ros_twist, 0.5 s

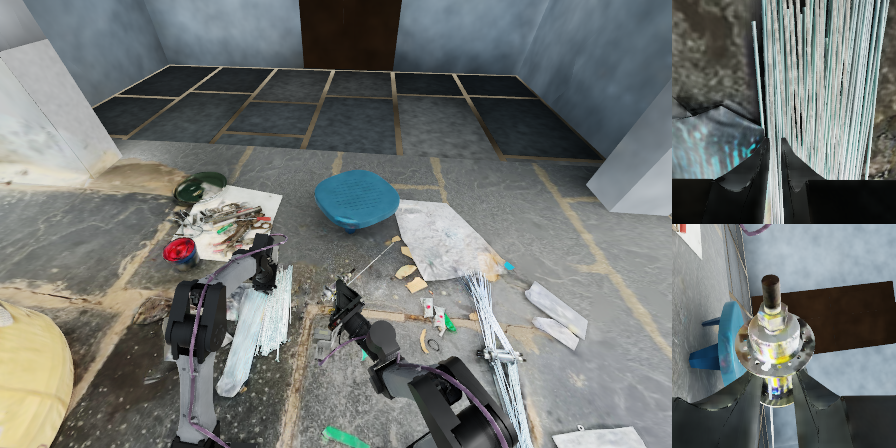R 357 -44 223, 71 70 13, -7 -11 99, 22. L 459 202 22, 33 -1 -94, -1 -100 1, 8. Camera -44 -53 876, 70 2 -71, 3 -100 0

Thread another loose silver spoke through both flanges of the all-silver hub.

right_twist: {linear: {x: 0.001, y: -0.001, z: 0.000}, angular: {x: 0.00, y: 0.00, z: 0.00}}
right_gripper: {position: 0.000}
left_twist: {linear: {x: -0.001, y: 0.001, z: -0.002}, angular: {x: 0.00, y: 0.02, z: 0.00}}
left_gripper: {position: 0.000}
